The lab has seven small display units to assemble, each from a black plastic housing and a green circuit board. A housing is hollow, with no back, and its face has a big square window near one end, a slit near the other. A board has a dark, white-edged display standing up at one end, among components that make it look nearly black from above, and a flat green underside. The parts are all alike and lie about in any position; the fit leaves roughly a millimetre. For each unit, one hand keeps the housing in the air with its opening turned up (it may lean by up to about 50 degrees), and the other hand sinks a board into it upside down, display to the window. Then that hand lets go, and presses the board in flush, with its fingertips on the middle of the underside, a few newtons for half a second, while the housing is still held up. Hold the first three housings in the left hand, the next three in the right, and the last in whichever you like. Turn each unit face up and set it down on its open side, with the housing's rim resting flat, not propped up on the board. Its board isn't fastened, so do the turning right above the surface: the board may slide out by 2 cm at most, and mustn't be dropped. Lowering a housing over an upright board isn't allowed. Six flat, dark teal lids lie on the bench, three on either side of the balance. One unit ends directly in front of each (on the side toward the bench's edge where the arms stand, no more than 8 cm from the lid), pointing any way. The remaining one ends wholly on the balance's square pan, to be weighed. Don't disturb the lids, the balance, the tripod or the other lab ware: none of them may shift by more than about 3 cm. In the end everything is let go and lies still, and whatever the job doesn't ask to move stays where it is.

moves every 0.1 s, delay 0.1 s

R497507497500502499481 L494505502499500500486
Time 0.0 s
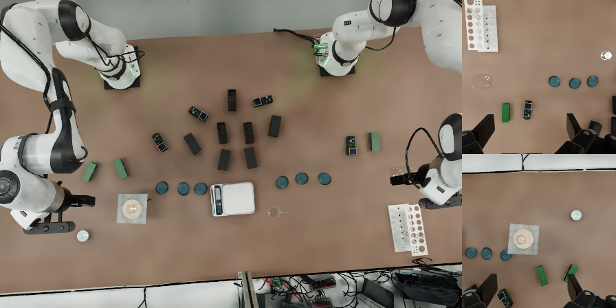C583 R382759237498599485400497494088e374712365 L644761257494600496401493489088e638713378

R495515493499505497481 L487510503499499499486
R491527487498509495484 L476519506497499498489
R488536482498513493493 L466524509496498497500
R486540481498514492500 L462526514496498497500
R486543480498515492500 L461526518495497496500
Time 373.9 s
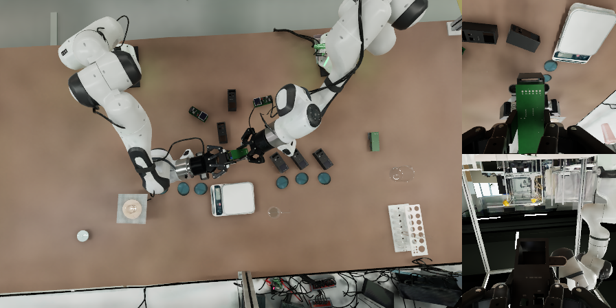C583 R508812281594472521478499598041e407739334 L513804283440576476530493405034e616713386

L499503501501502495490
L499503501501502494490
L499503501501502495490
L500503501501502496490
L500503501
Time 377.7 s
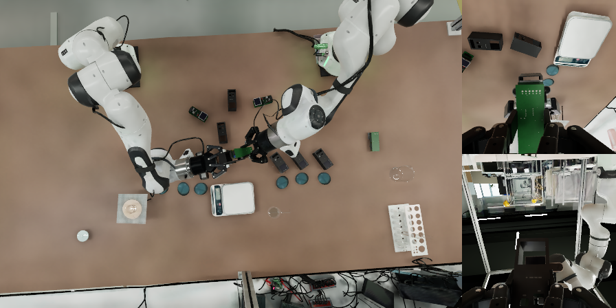C583 R507812281594472520479499598041e407739334 L516799284443580480526494404034e619712387

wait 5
L497498498
L495494497501500500490
L489486495502501501490
L483478493503502501490
L478473492505503502490
L475471491505503502490
L478475490505503501490
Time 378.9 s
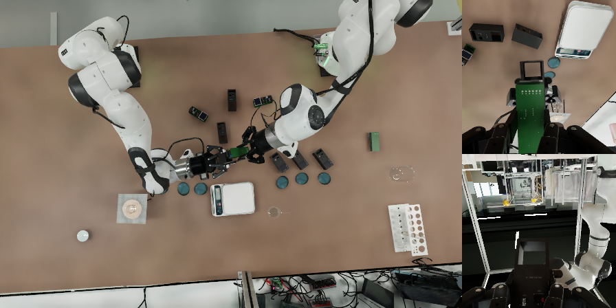C583 R507812281594472521478500598041e407739334 L512793283441579482524495403034e618712387

L481480490505502501490
L487489492504502500490
L492494493504501499490
L496498496503501499490
L498499497503500499490
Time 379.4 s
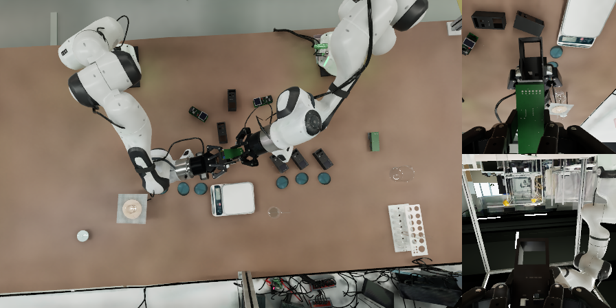C583 R507812281594472521478500598041e407739334 L506787281439578485522498402034e616713384

L499499498503500499490
L499499498503500499490
L499499498
L500500498
hold
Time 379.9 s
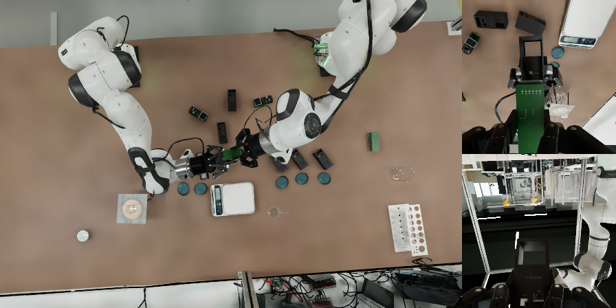C583 R507812281594472521478500598041e407739334 L506786281439578487522500402034e615713383

hold
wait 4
L503502501499499500490
L505504502498498499490
L510509503496496498490
L515515505494494498490
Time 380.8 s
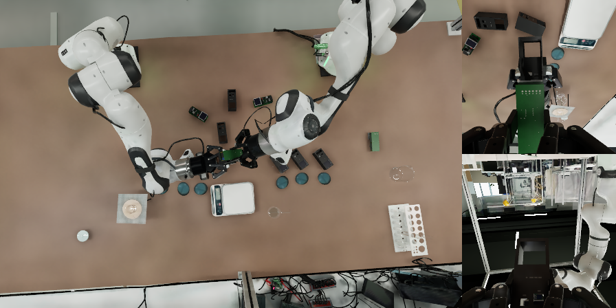C583 R507812281594472521478500598041e407739334 L506787280441579486522500402034e615714383

L519519508493492498490
L522521512492492498490
L519513514493494499490
L519511515494494499490
L519509514494494499490
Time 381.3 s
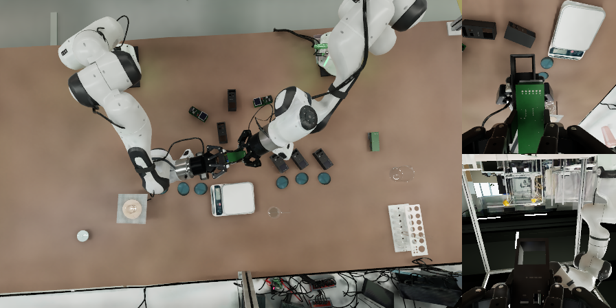C583 R507812281594472521478500598041e407739334 L510794279445580477529492405034e616713385

L519508513494495499490
L516509513495495499490
L514508513496496500490
L511506512496497500490
L508504511497498501490
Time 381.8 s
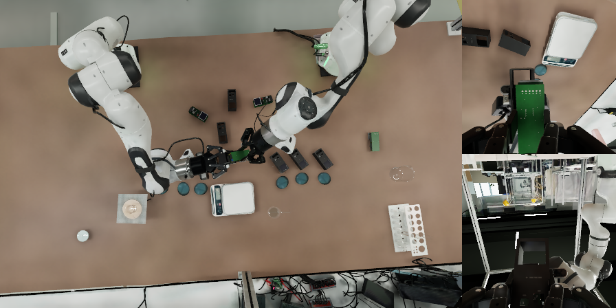C583 R507812281594472521478500598041e407739334 L514798281449581470534487407034e618712387

L505503510
L504503509
L503503508
L502504507
L501504507
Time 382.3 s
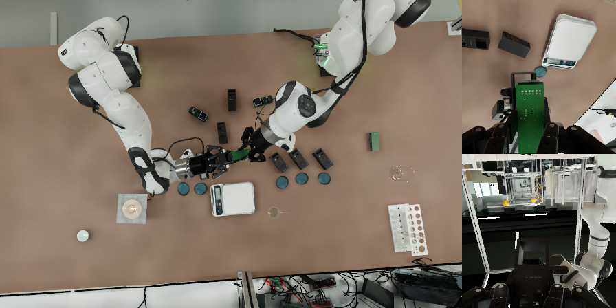C583 R507812281594472521478500598041e407739334 L514799282449580469535486407034e618712387

L501504506
L501504506
L502503505
L502502504
L502502504
L502502504
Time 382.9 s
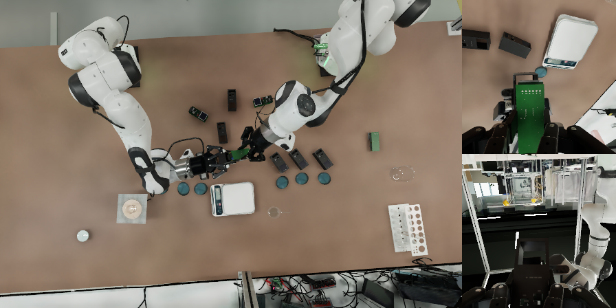C583 R507812281594472521478500598041e407739334 L514800282449580469535486407034e618712387

L502502505
L502501504
L503499503
L503497502
L503496501
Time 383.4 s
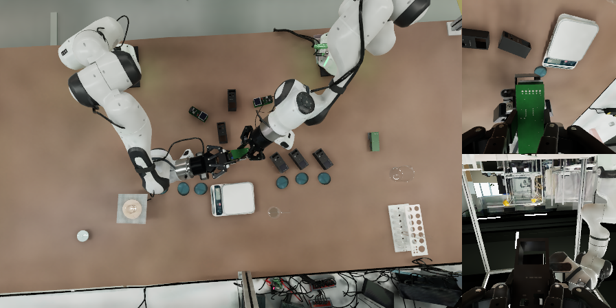C583 R507812281594472521478500598041e407739334 L514801283449579467536485408034e618712388

L502497501
hold
hold
hold
hold
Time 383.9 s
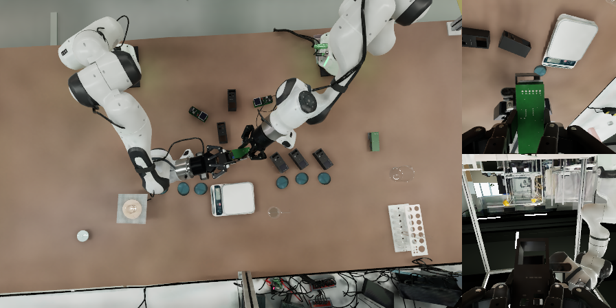C583 R507812281594472521478500598041e407739334 L515800283448579467536485408034e619711388

hold
hold
L499502499
L498503499
L498503499
L497504499
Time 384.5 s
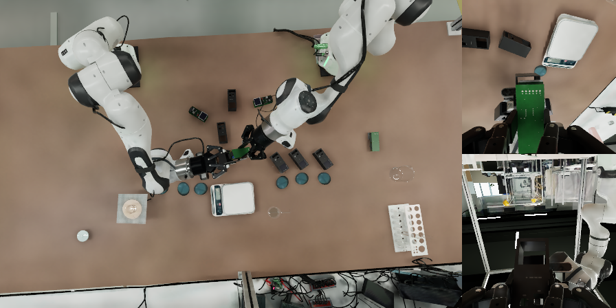C583 R507812281594472521478500598041e407739334 L515800283448579467536485408034e619711388

L496505500
L496506499
L496506499
L496506498
L496505498
L496505498
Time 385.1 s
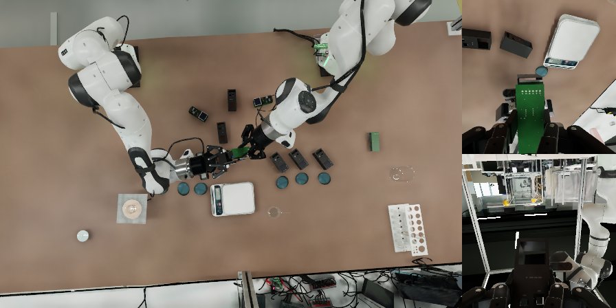C583 R507812281594472521478500598041e407739334 L514801284448579468535485408034e618712388

L496505499
L496505499
L497505499
L497504499
L497504499
L497504499
L497504499
L497504499
L497504499
L497503499
L497502499
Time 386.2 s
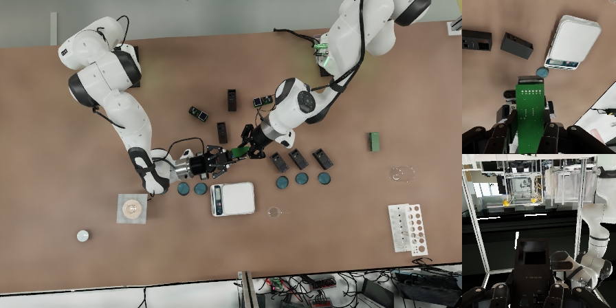C583 R507812281594472521478500598041e407739334 L514802284449579468535485408034e618712388

L498501499
hold
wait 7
L499499499
L499500499501501501490
L498500498502502501490
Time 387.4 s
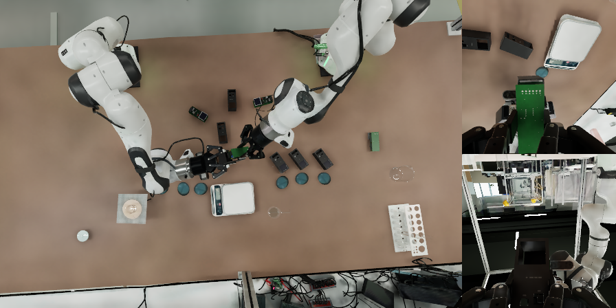C583 R507812281594472521478500598041e407739334 L514803284448579467536485408034e617712388

L498501498503503501490
L498501499503503500490
L498501499502503500490
L498501499502503499490
hold
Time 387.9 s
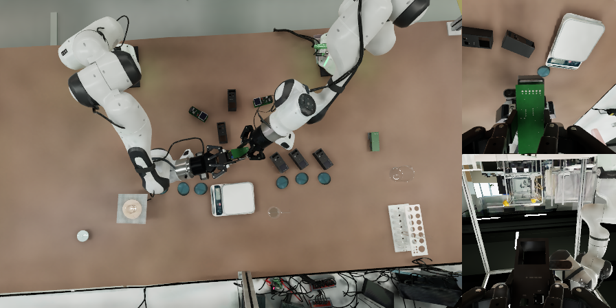C583 R507812281594472521478500598041e407739334 L513803284447579469536488407034e617712387

hold
hold
hold
hold
hold
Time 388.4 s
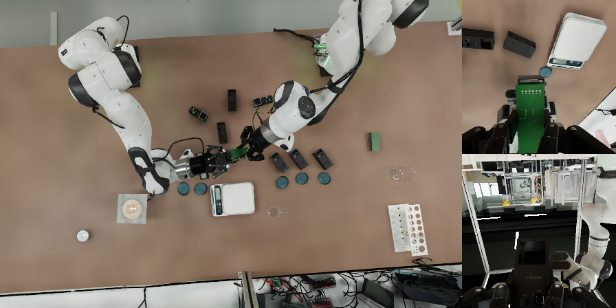C583 R507812281594472521478500598041e407739334 L513803284447580471533488406034e617712387

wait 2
L500501500
L500502500
L500503499501501501490
L499503499
L499504499501502500490
L498504499
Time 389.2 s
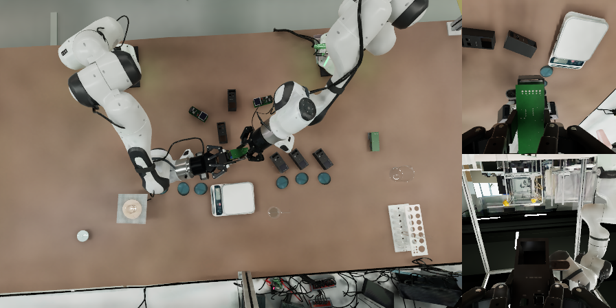C583 R507812281594472521478500598041e407739334 L513803283446579472532489406034e616712386

L498504499501502500490
L498504499502502500490
L499503499
L499502499
hold
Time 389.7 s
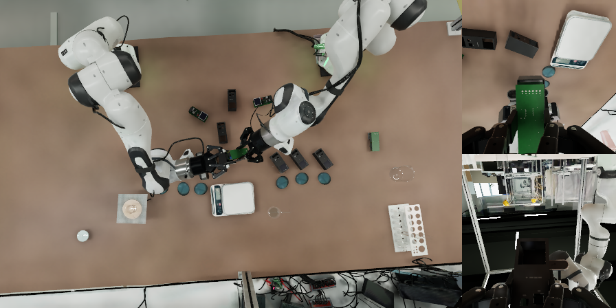C583 R507812281594472521478500598041e407739334 L512804283445580475531491405034e616713385

hold
hold
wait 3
L500501500502501500490
L500501499503502500490
L499501499503502499490
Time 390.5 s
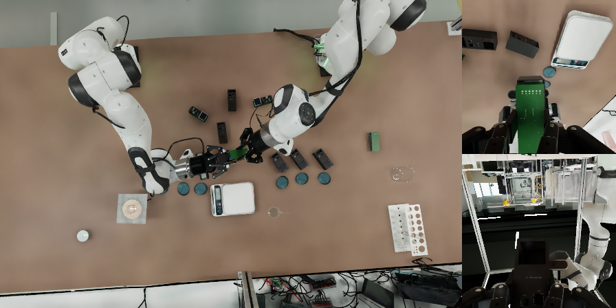C583 R507812281594472521478500598041e407739334 L512805283445580476530492405034e615713385

L499501499503502499490
L499501499503502499490
L499501499503503499490
L499501499503503499490
L498501498503502499490
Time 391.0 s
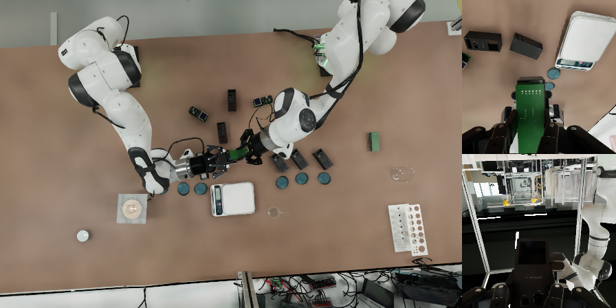C583 R507812281594472521478500598041e407739334 L512805283445582481527496404034e614714384

L498502498503502499490
L498502498502502499490
L498502499
L497502499
L497503499
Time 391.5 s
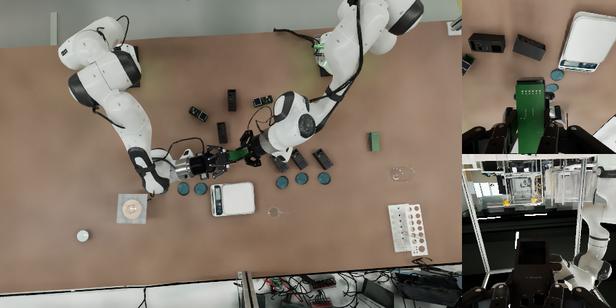C583 R507812281594472521478500598041e407739334 L512805282446583485524499403034e613714382

L497503499
L497503499
L497503499
L497503499
L497503499
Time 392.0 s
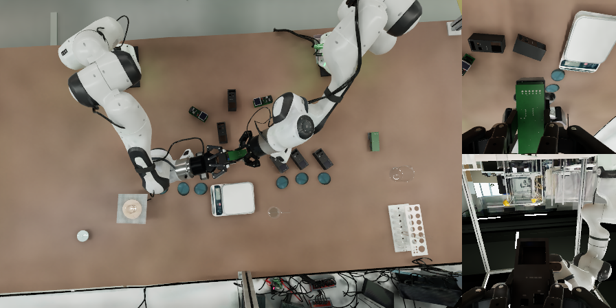C583 R507812281594472521478500598041e407739334 L511806282446583486524499403034e613715381

L498502499
L498502499
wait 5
L499501499500500499490
L498502499
L498502499
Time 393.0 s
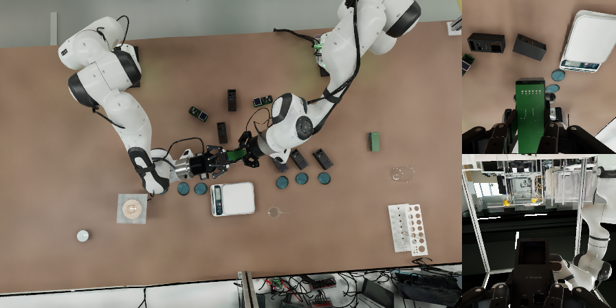C583 R507812281594472520478500598041e407739334 L510807282446583486524499403034e612715381

L499502499
L499501499500500498528
L500500499500500498528
L501499499500500498528
L502499499500500499521
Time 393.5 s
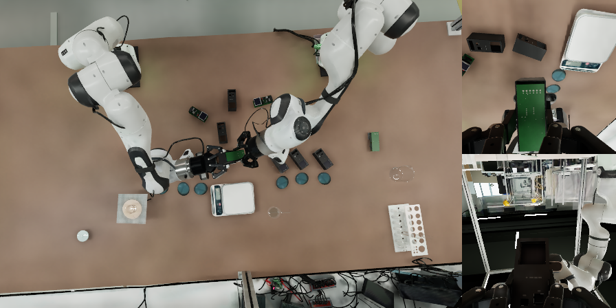C583 R507812281594472520479500598041e407739334 L509808282446583486523499403045e611715380

L504499498500499498512
L504500498
L504500498
L503500499
L503500500
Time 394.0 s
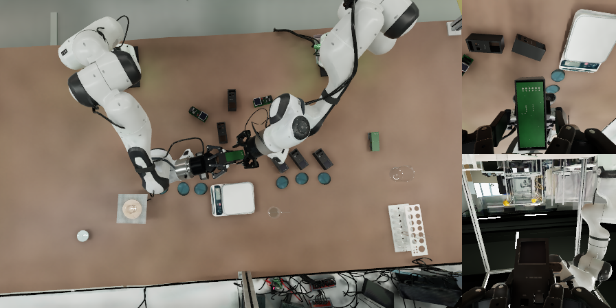C583 R507812281594472520479500598041e407739334 L509808282447584486524498403062e611716380

L502500500
hold
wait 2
L502496502
L504494502
L508489503500501502460
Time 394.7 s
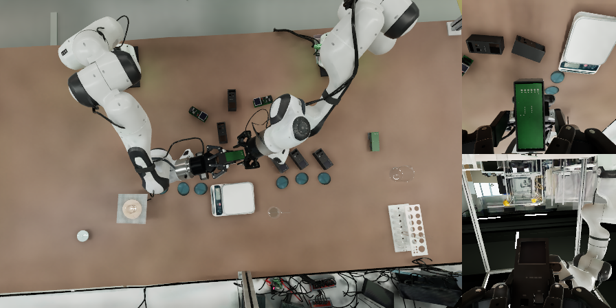C583 R507812281594472520479500598041e407739334 L510808281448584486524499403062e611715380

L511484505501501504460
L512484506501502506460
L512486507501502508460
L510491508501502507460
L509496508500502505469
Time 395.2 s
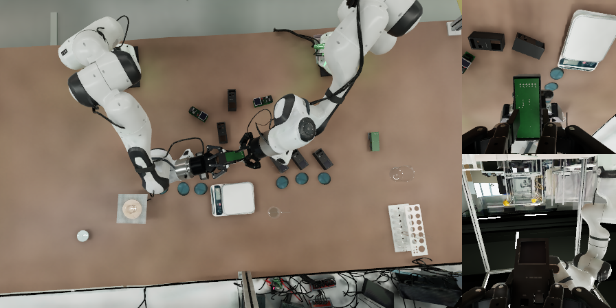C583 R507812281594472520479500598041e407739334 L511804281445582486524500403027e613715381

L507498509500502503478
L505498509500502503487
L505498508500502503500
L505498508500502503500
L505498507
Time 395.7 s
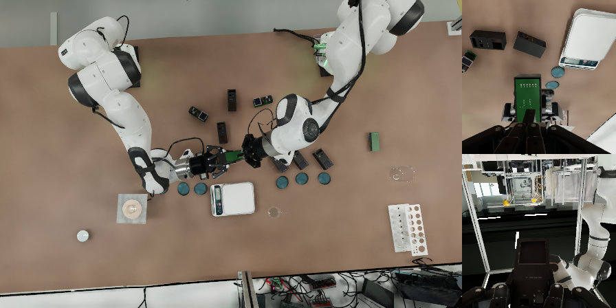C583 R507812281594472520479500598041e407739334 L512803281443581487524501403000e614714382

L504498506
L502499504
L500500502
hold
L498501498
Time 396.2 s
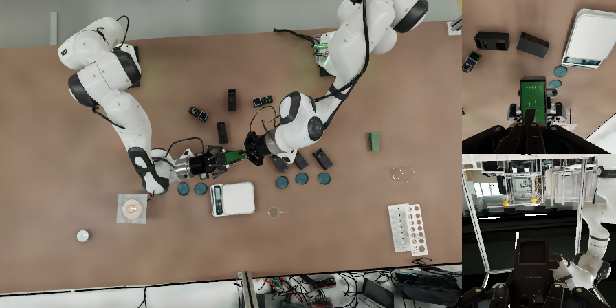C583 R507812281594472520479500598041e407739334 L514803283441580488522502402000e616713383

L498501497
L498501497
L498501497
L498501497
L498501497
L498501497
L498501497
L498501497
L498501497
L498501497
L498500497
L498499498
L498499498
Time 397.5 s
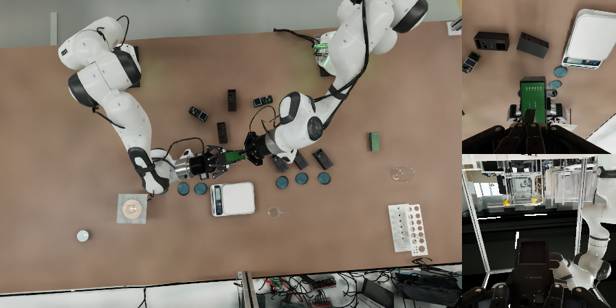C583 R507812281594472520479500598041e407739334 L514803283442580488522501402000e616713383

hold
hold
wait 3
L499502500
L498503500
L495507500
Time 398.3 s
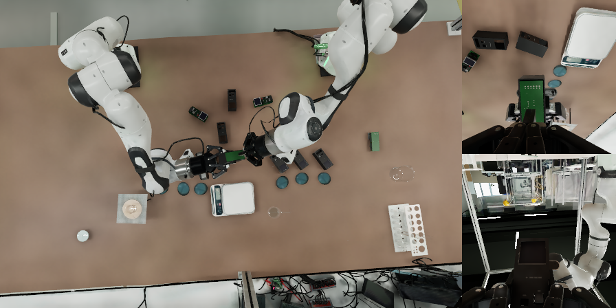C583 R507812281594472520479500598041e407739334 L513803283441580488522501402000e615714383

L493510499
L491512498
L490512498
L491510497
L492509497
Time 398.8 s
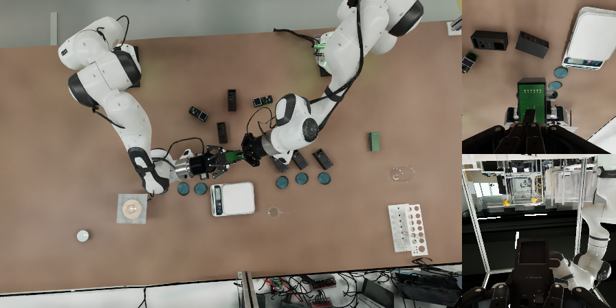C583 R507812281594472521478500598041e407739334 L511807282442580488523502403000e613715381

L493507497
L493507498
L494506498
L494506499
L494506499
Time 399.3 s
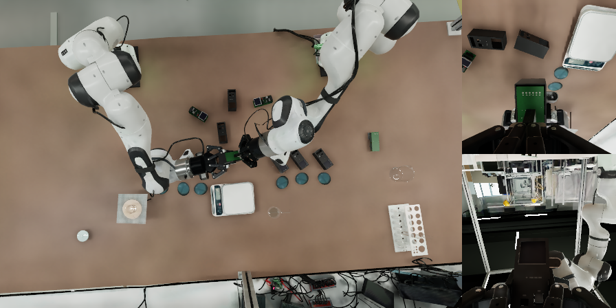C583 R507812281594472520479499598041e407739334 L509809282442581488523502403000e611716379

L494506499
R501498501 L495505500
R501497501 L495505500
R502497501 L495505500
R502497501 L495505500
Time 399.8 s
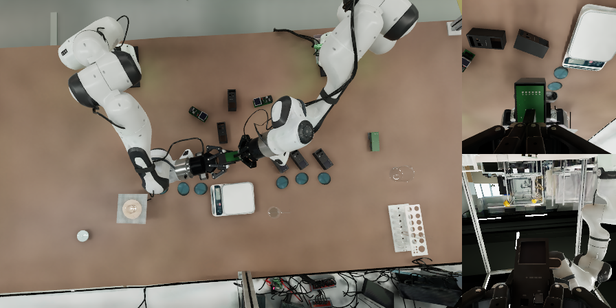C583 R507812281594472520479499598041e407739334 L509810281442580488523502403000e611716379

R502497501 L495505500
R502497501 L496505500
R502497501 L496505500
R502497501 L496505500
R502497501 L496505501
R502497501 L496505501
R502497501 L496505501
R502497501 L496505501
R502497501 L496505501
R502497501 L496505501
R502497501 L496505501
R502497501 L496505501
R502497501 L496505501
R502497501 L496505501
R502497501 L499501501
R502497501 L502496502
R502497501 L510485504500501500540
R501498502 L519475506500501500540
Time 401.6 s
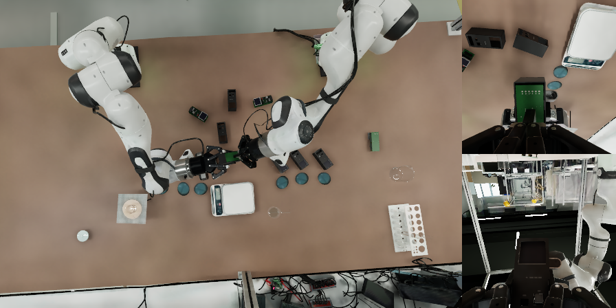C583 R507812281594472520479500598041e407739334 L509809281441580487523502403001e611716379

R498500502 L528473507503499502540
R494504500500501502490 L536473508507498504540
R477511497501505506490 L542483508513496507540
R462517495501508510490 L543492508518494510539
R463517495501508510490 L534498510515496508531
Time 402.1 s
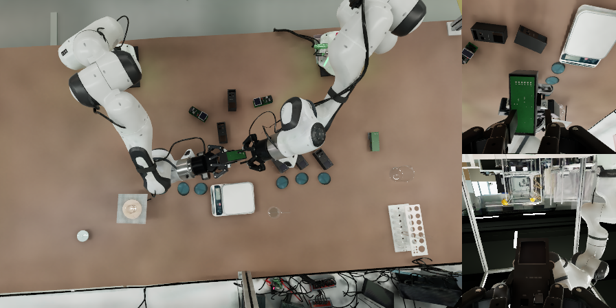C583 R508811281594472521478500598041e407739335 L515802279437577489527508404042e615714381

R455518497501509512490 L529501510513497508522
R451519500501510514490 L524500511512497508513
R446522501501511516490 L524500511513497510505
R454518502500509513490 L521499511511498508500
R452518503500509513490 L523500509511498508500
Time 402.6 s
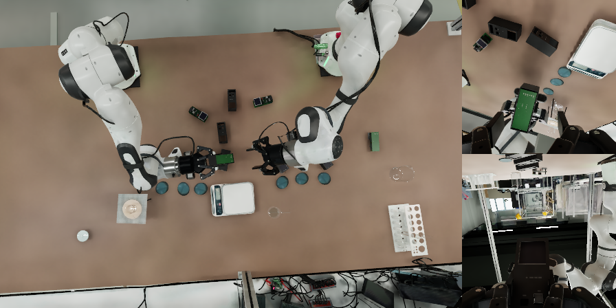C583 R495817278598483511488496599041e402733338 L523804278430571496532527409068e618714379

R450520504500509514490 L523500508512498508500
R446524504500510515490 L524501508513497510500
R454519505500509512490 L520501507510498508500
R452519505499509512490 L520502507510498508500
R450520506499509513490 L520501507511498509500
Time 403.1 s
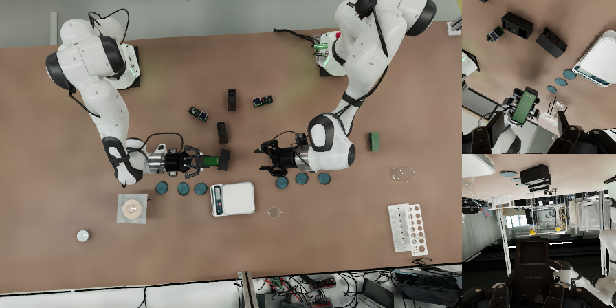C583 R482823277600496502498493600041e397727343 L529804277423564501534542416068e620714378

R445524506500509514490 L522501507513497510500
R453518507500508511490 L520500506510498508500
R452518507500508511490 L521500506511498508500
R451520507499508512490 L520499506512497509500
R446523507499508514490 L521499507513496511500
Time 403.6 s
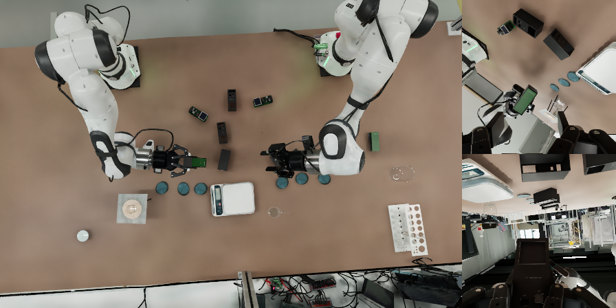C583 R468829276599509493508492599041e392722347 L535806276418556505533555424068e621715375

R455518508499506511490 L519499507511497509500
R453517508500507511490 L520499507511497509500
R451519508500507511490 L520498507512497509500
R446522509500508513490 L522497507514496510500
R455518509500506510490 L519497508512497508500
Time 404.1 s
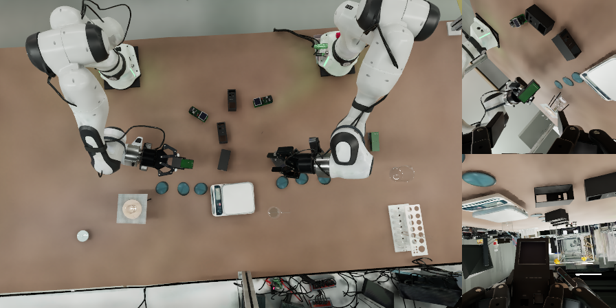C583 R455835275596522485517492598041e387719350 L541807275412547507531568433068e623716372

R453517509500506510490 L519497508513496509500
R452518509500506511490 L519496508513496510500
R447521509500507513490 L521495508515495511500
R455517509500506510490 L519495508512496509500
R454516510500506510490 L521495508513496509500
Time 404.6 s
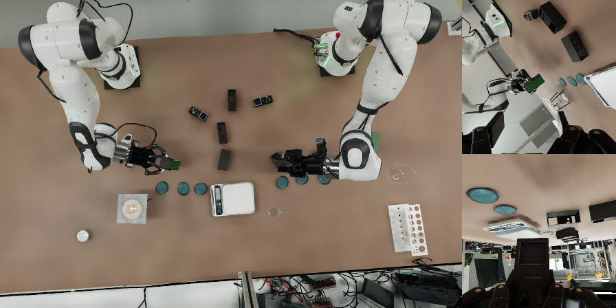C583 R440842275592533478526493596041e383717353 L548808274407537507528579445068e624718368

R452517510500505511490 L521494509515495510500
R450519510500506512490 L522493509516495511500
R447519509500506512490 L528494509518493513500
R446519510501506512490 L532494509520492515500
R447519510501506512490 L535495509522490516500
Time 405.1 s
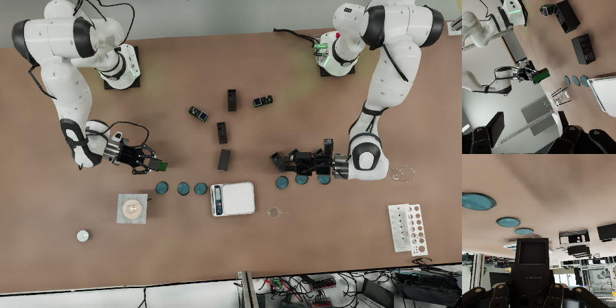C583 R426848274585544471534495594041e380716355 L555809274404526505522589460068e627719365

R449518510501506512490 L537494509523489516500
R456517510501505512490 L536494509523489516500
R462517511501504512490 L535492510523490517500
R473519511503502513490 L529491510520491515500
R482520511504501514490 L524490510517493513500
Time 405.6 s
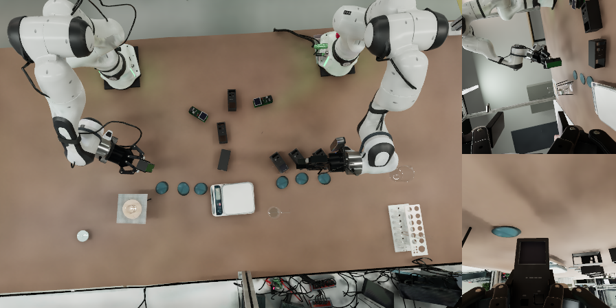C583 R412854273576555466541499591041e378715356 L568811274401509495510599487068e630721362

R491521510506500516490 L515489509512495510500
R498521509507499516490 L508488509508498507500
R501521507508499517490 L503488509505499505500
R500521505508499517490 L502488509503500505500
R498521504508500518490 L502488509503500504500
